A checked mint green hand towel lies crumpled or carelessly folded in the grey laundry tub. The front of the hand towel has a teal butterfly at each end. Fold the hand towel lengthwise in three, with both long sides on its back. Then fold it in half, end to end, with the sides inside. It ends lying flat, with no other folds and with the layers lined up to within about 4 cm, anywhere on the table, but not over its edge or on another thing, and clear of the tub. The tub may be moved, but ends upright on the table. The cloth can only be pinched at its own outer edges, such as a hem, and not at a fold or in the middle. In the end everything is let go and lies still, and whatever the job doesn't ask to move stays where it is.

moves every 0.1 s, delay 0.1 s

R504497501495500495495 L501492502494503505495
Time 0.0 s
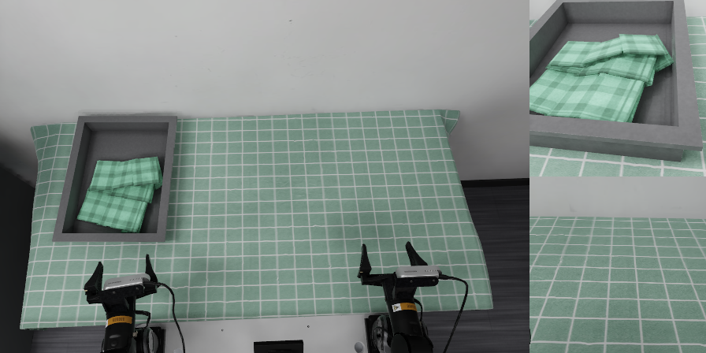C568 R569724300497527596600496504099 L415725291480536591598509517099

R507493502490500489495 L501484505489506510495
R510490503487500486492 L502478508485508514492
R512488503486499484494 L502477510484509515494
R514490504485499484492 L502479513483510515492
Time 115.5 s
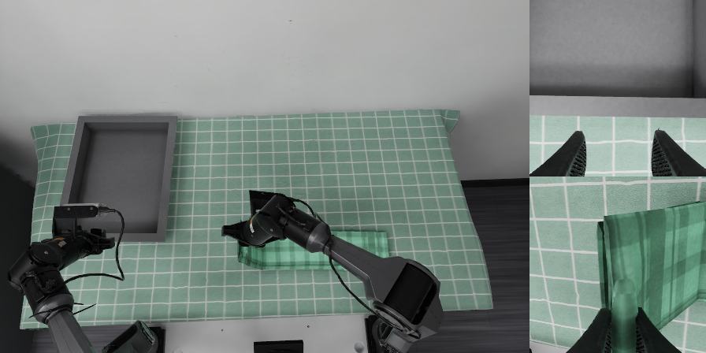C568 R489723302466594501594534501012 L400716304499589545600500502035

R549444492506499511490
R546454491507499508490
R542462490508498506490
R538467490509498505490
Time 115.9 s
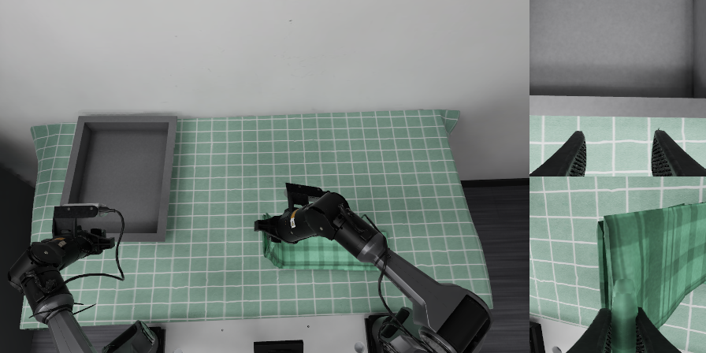C568 R505710301459591506591541503012 L400716304499589545600500502035

R539473490511498503490
R540476490512499502490
R542479490514499501490
R529483493510499501490
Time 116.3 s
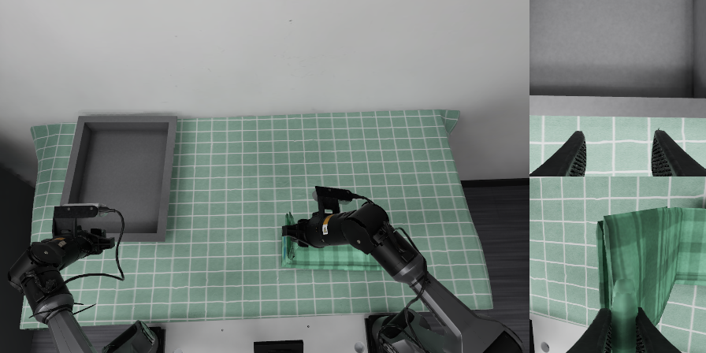C568 R518704299457589516590543506012 L400716304499589545600500502035

R531488494510499499490
R535492494511499498490
R542494493512499497490
R543499494511500496490
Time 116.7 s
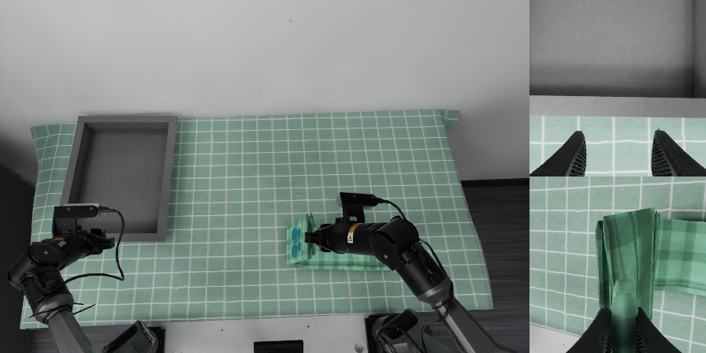C568 R529703299459588525591540510012 L400716304499589545600500502035

R542503495510500495490
R541506495510500495490
R527501496508499497490
R524504497507498498490
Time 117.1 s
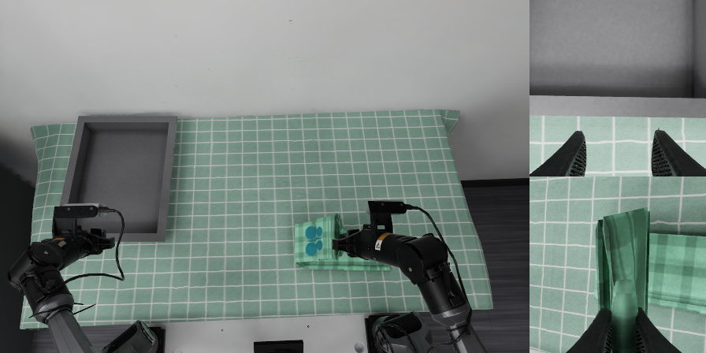C568 R543708299466588533594533510012 L400716304499589545600500502035

R526508498506499499490
R531513499506499499490
R519506499505498500490
R518507500505497501490
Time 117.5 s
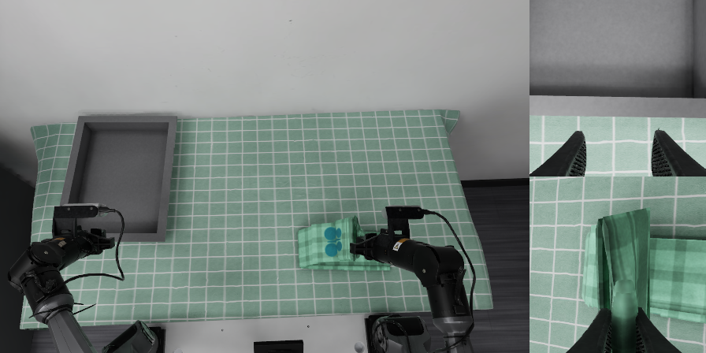C568 R554714299468588535595531509012 L400716304499589545600500502035

R521511501505497502490
R526517503506497501490
R516510502505497501490
R516511504506496503490
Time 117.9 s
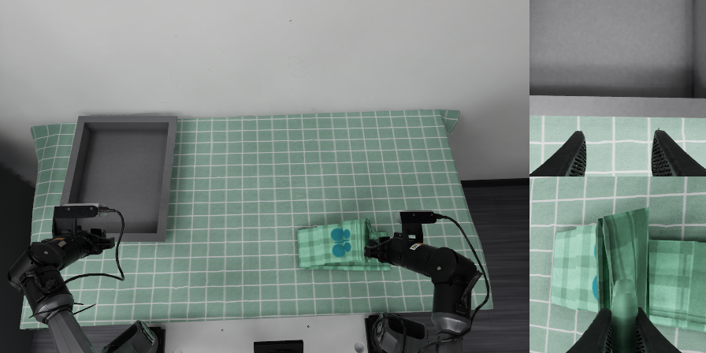C568 R562720299467587538594531511012 L400716304499589545600500502035

R521514506507496504490
R526519507508495505490
R517511507507496504490
R518511508507495505490
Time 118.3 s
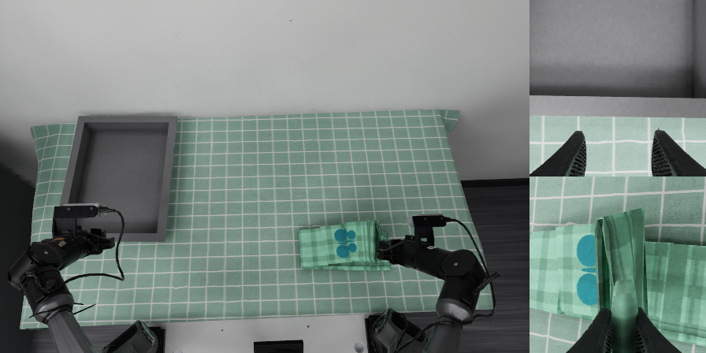C568 R569727300462584539592535514012 L400716304499589545600500502035

R523515509508495507490
R527519509509495508490
R527518509509495507490
R525516509508496506490
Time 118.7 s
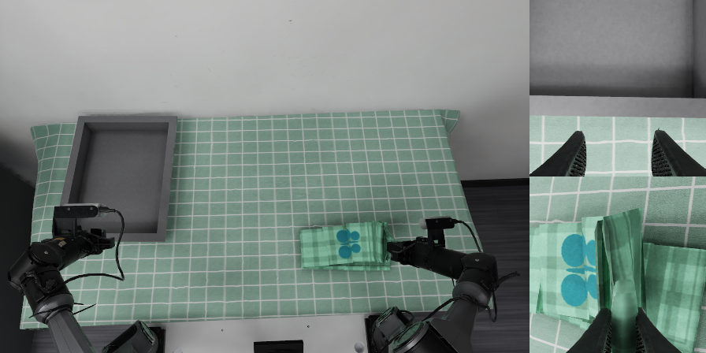C568 R576736301451578539587545519012 L400716304499589545600500502035

R524513509507497504490
R522508510507498502490
R520504510506498500490
R519502509506499499490
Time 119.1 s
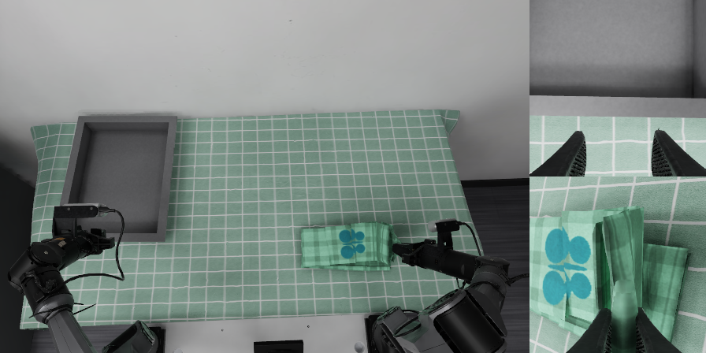C568 R581741302444573538583551523012 L400716304499589545600500502035

R517502509505500499490
R516501508505500499490
R515501507504500498490
R515502506504499498490
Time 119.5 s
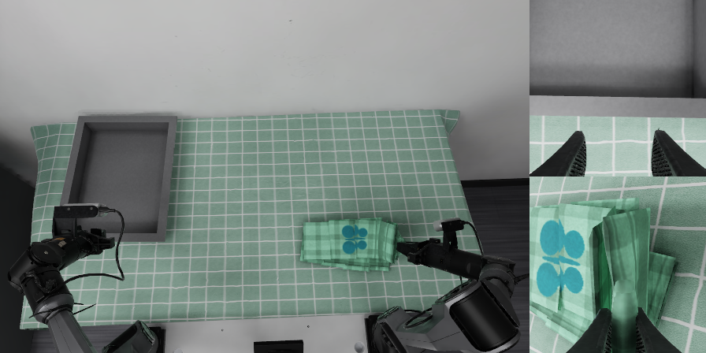C568 R584743303441571539581553524012 L400716304499589545600500502035

R515502505504499497490
R515503505504499497490
R513502505503500496529
R512501505503500495529
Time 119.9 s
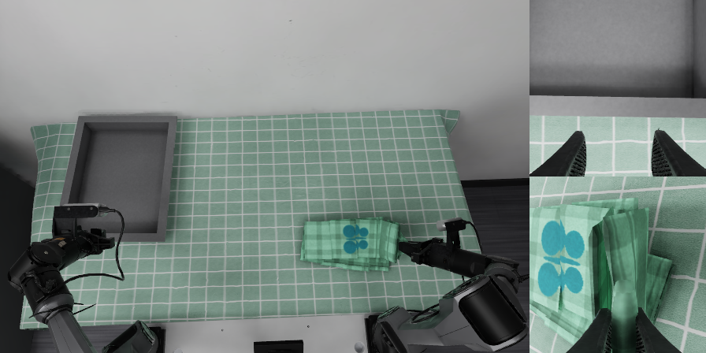C568 R585744304440569539580555525019 L400716304499589545600500502035

R510500504503500495521
R506496504503499497500
R505495504503499498500
R505495504503500498500
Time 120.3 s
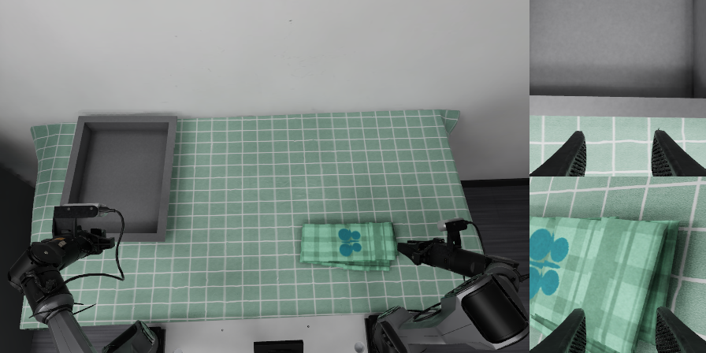C568 R587745304442571540582552525039 L400716304499589545600500502035

R504495503503500499500
R502496502
R501496502
R499497502
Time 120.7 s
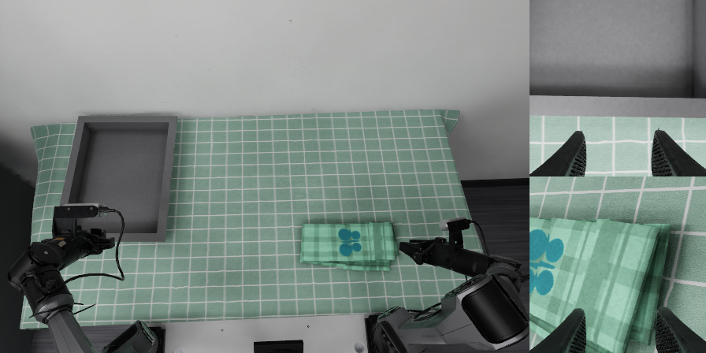C568 R588745305443571541582551526039 L400716304499589545600500502035

R499497501
R499498501
hold
hold
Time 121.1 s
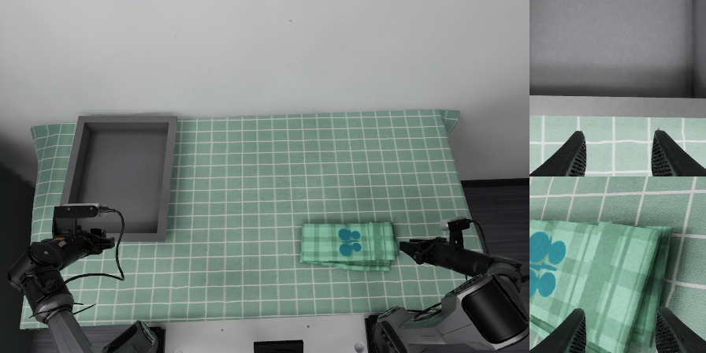C568 R588744305443571541582551526039 L400716304499589545600500502035

hold
hold
R502488500500503494500
R505477500501507488500
R502470500500510484500
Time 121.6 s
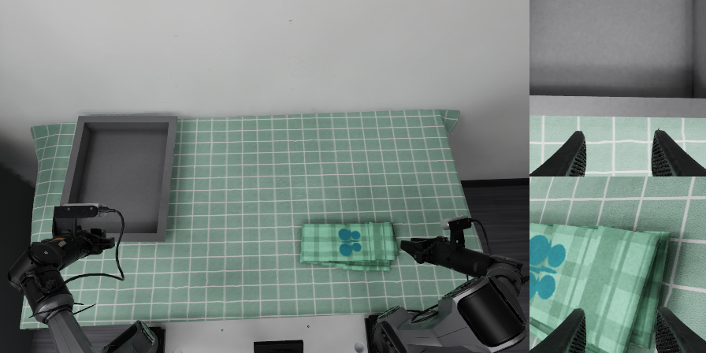C568 R589740306449573545586544526039 L400716304499589545600500502035

R497471498497510484500
R486473497493510485500
R478475497490510485500
R468475497487510485500
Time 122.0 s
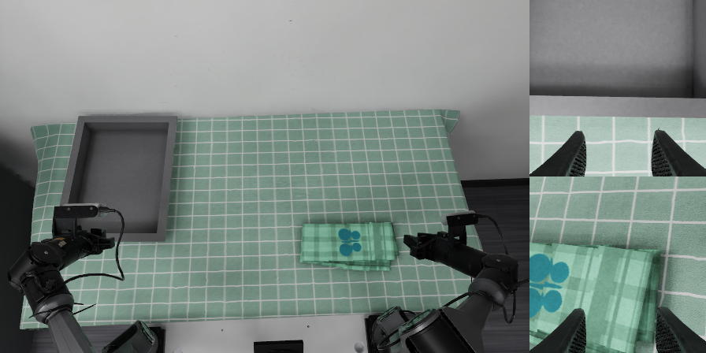C568 R585729305467582547594529517039 L400716304499589545600500502035

R463474498486510485500
R462472500486511485500
R462471502487513484500
R478480503492511489500
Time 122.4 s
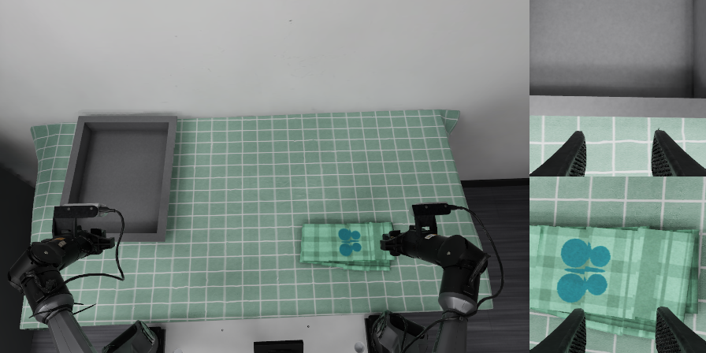C568 R569720304484593533599514508039 L400716304499589545600500502035

R494490503497509493500
R502498503500505497500
R503499504501502498500
R503499504
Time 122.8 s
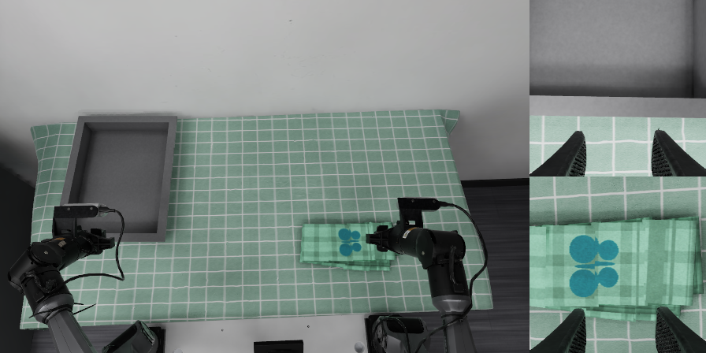C568 R567718303490595530599510501039 L400716304499589545600500502035

R503499504
R503499504
R502499504
R501500503
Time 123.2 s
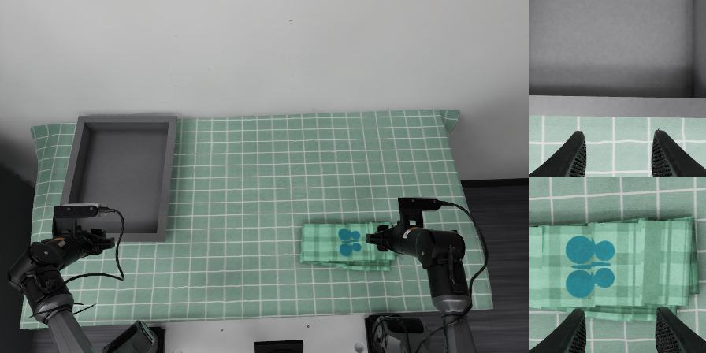C568 R568717303492595530600508501039 L400716304499589545600500502035

R500500503
R500500502
hold
hold
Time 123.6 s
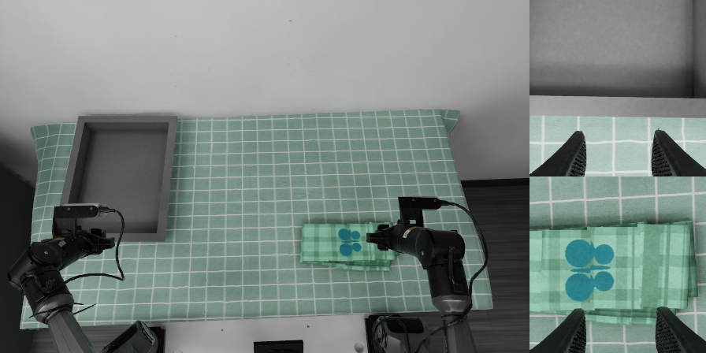C568 R568717304492595531600508501039 L400716304499589545600500502035

hold
R507514502496500499500
R513527504492500498500
R518537505489500497500
R514531502491499498500
